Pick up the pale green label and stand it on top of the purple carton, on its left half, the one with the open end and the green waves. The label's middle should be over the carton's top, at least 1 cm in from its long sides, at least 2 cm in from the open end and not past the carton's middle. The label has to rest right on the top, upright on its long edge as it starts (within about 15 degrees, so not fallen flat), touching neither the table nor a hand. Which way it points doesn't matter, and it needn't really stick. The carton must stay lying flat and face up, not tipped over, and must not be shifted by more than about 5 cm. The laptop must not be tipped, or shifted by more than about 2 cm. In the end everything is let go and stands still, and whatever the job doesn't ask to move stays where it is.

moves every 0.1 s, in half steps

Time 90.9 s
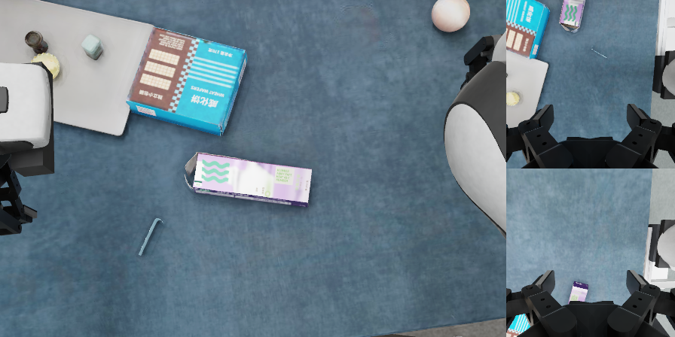C574 R562650301503600497515497401085e576564185 L439646288502600499511499401085e451563171

L507522497500484500495
L515542496500470500495
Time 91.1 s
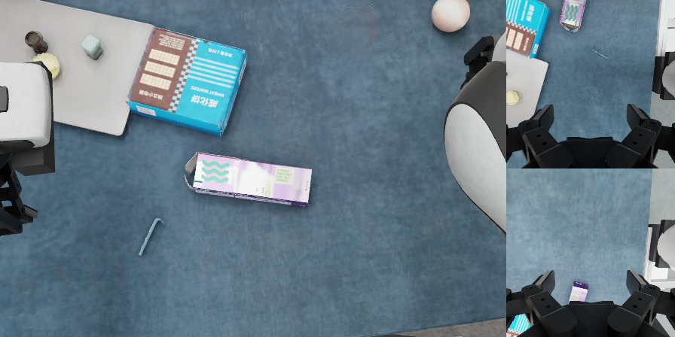C574 R562650301503600497515497401085e576564185 L439647288502600499514499401082e451563171

L523570493500460500489
L530594490500456500494
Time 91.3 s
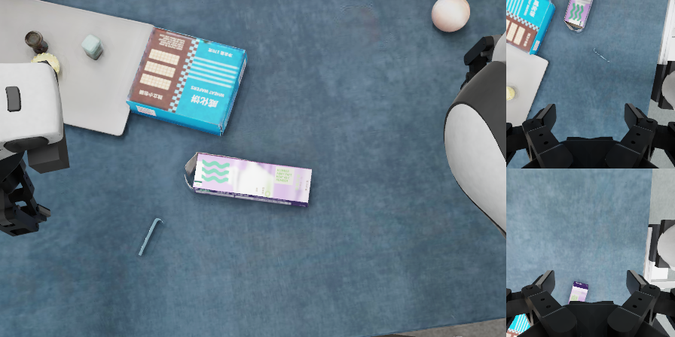C574 R562650301503600497515497401085e576564185 L441650288502600500524499403077e452563171

L524592489500462502494
L522598489500462502495
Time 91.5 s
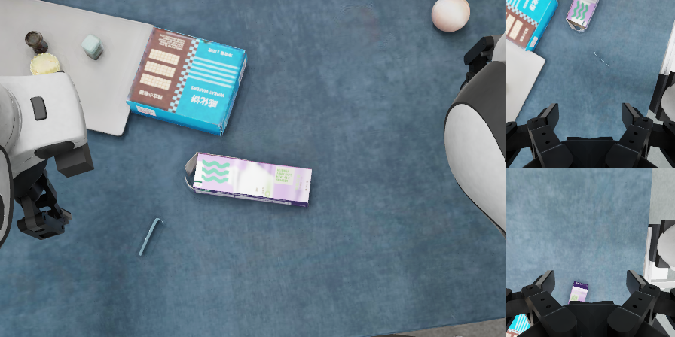C574 R562650301503600497515497401085e576564185 L444657287501600499533499406074e453563172

L520598491500460500495
L517586492500462500495
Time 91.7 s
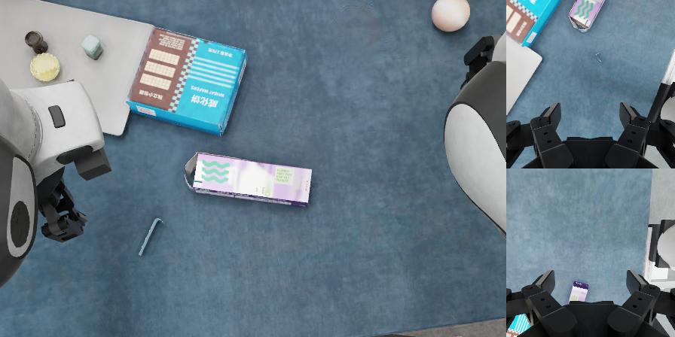C574 R562650301503600497515497401085e576564185 L445662287501600500539499408069e453563173

L518592490500462500494
L517594492500460500494
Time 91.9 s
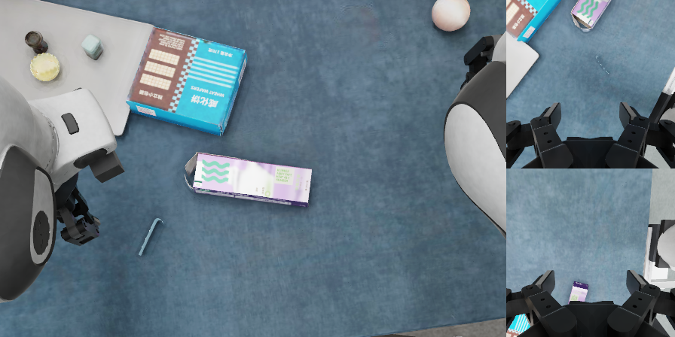C574 R562650301503600497515497401085e576564185 L447669286501600500549499413066e454561176

L515586492500464500495
L513592492498462500495
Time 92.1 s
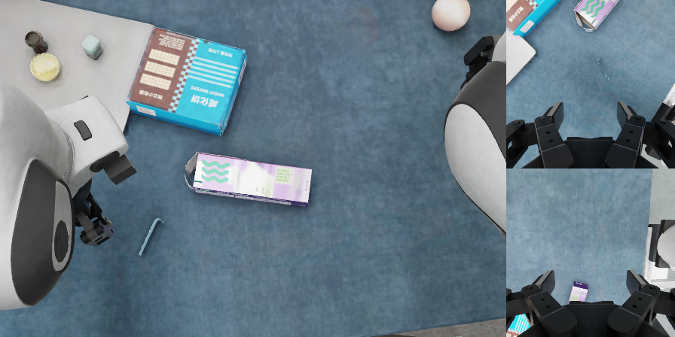C574 R562650301503600497515497401085e576564185 L449675285501600500557500418063e455560179

L513598492498460500495
L511588494500464500495
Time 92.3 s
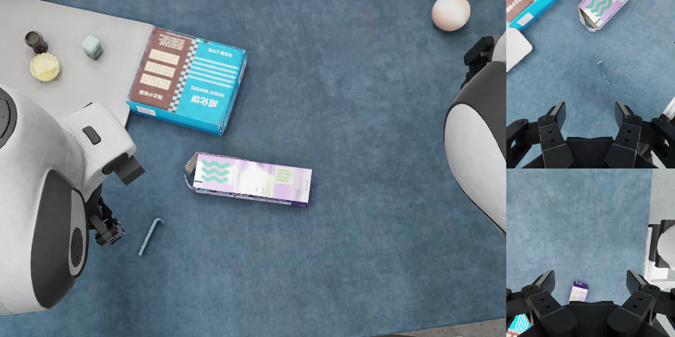C574 R562650301503600497515497401085e576564185 L450679285501600501562500422058e455559182

L511594492498462502500
L513598492498460502500
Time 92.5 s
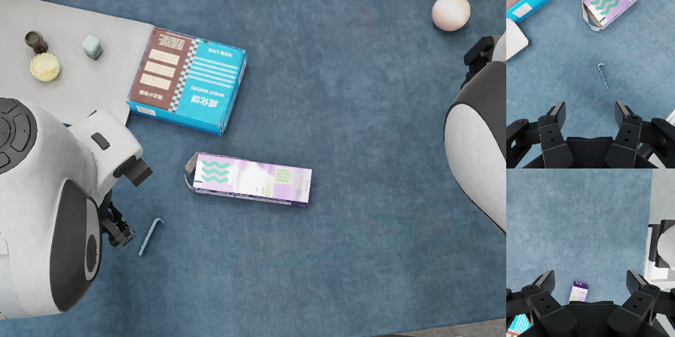C574 R562650301503600497515497401085e576564185 L451687285501600501571500429058e455557188

L511590494498464500500
L511590494498466500500
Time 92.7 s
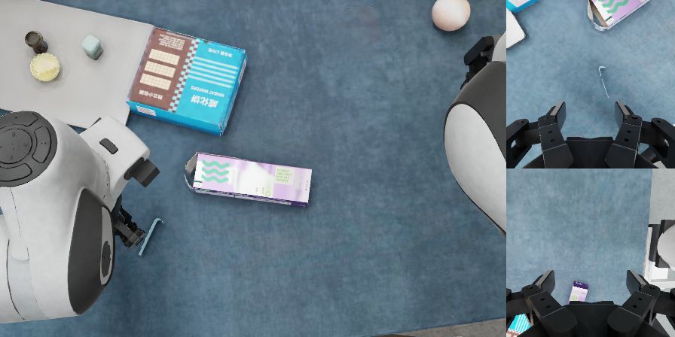C574 R562650301503600497515497401085e576564185 L452693284500600501577500436058e455556195

L507584493498468500500
L507576493498470500500
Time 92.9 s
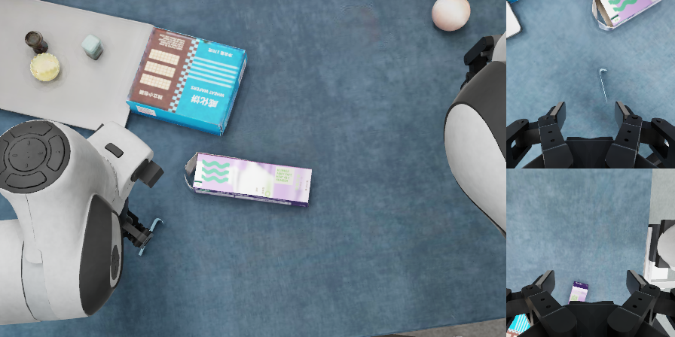C574 R562650301503600497515497401085e576564185 L453698284500600501581501441058e455555202

L505566493498474500500
L505550495498480498500
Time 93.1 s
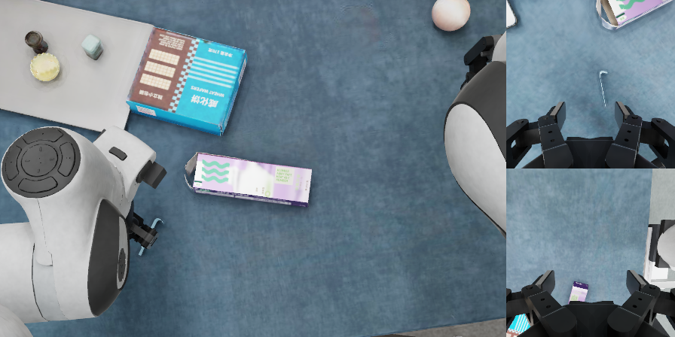C574 R562650301503600497515497401085e576564185 L454703284500600500584500446058e454555208

L503542494500480500500
L501534496500480500500
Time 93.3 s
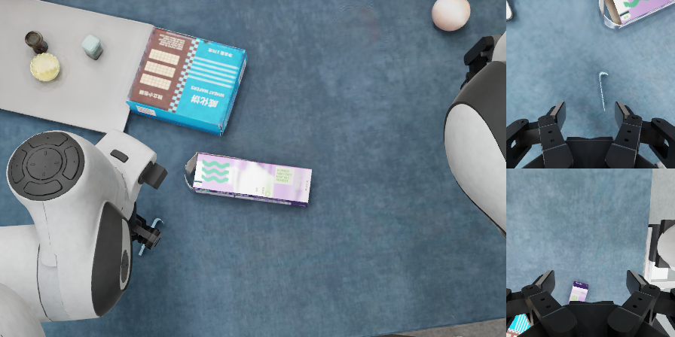C574 R562650301503600497515497401085e576564185 L454705284500600500586500450058e454555211

L501530496500480500500
L501530496500482500500
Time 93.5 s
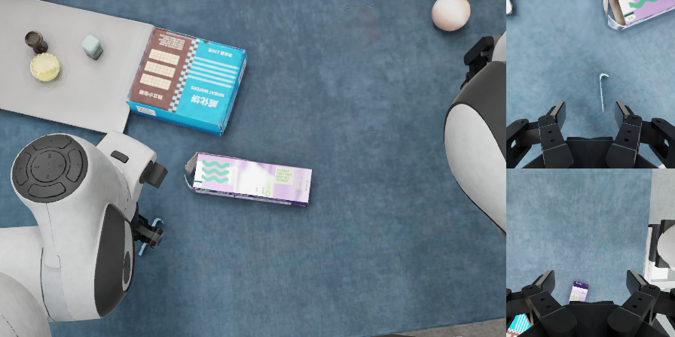C574 R562650301503600497515497401085e576564185 L454707284500600500589500454058e454555214

L501530496500482500500
L501530496500482500500
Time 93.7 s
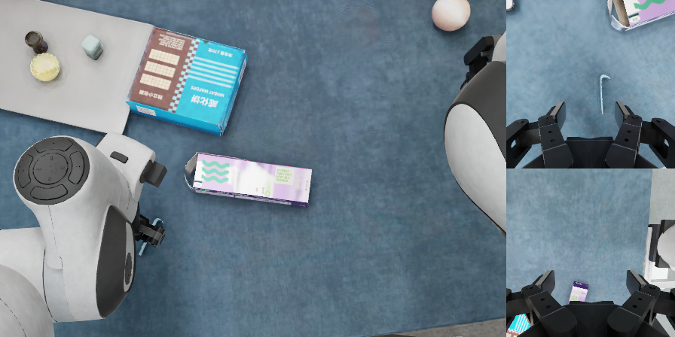C574 R562650301503600497515497401085e576564185 L455708284501600501591500458058e453555216

L501530496500484500500
L499524496500490502500
